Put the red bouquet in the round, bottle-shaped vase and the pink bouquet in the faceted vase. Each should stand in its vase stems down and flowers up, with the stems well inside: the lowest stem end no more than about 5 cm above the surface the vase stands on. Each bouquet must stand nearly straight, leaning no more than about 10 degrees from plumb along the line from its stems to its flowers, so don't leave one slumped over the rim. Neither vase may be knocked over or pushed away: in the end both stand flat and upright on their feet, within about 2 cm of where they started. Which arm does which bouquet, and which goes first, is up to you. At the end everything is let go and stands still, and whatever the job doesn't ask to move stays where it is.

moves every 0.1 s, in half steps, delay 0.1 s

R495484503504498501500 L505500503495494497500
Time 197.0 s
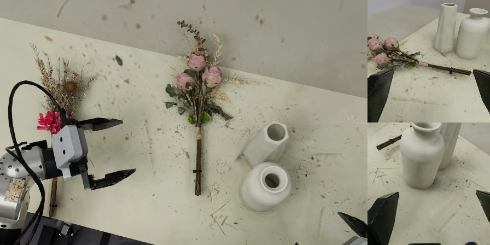C572 R554682265458550576582485555082e559669188 L478678299594520528528499404082e427677242

R492468508511496501500 L510500506488488493500
R486454512515492502500 L518498506481482488492
R484448512517492502500 L524494506476478485492
R484448510517492502500 L529496507472476486491
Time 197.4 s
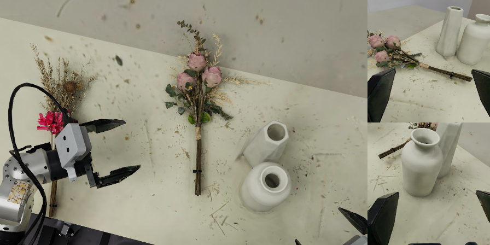C572 R553676267455544578580482557082e559669190 L481679301592518535537488408075e429678242

R483446508517492502500 L529498509468476487495
R485450508515492502500 L530498513468476487493
R485454506513494503500 L532500515468474487495
R491472504507496502500 L533504517469474491494
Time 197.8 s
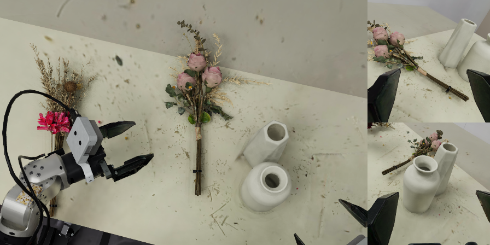C572 R550668268451536579578478558082e560669191 L486679303587518546550467420066e433682243

R496486501 L533506517468474494500
R500494500 L531508519468474497493
R500496500 L534512520467474500495
L532514523466474504493
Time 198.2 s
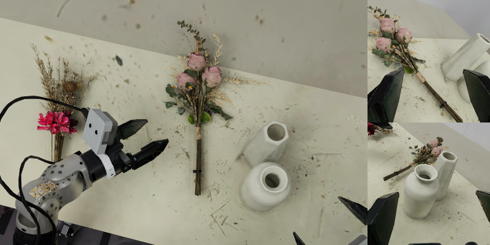C572 R549666268450535580578478558082e561669192 L491680308578525557561451438058e444685248

L532518523467476506500
L532522523466478511494
L532524523464480513500
L536526520463482517494e554476536
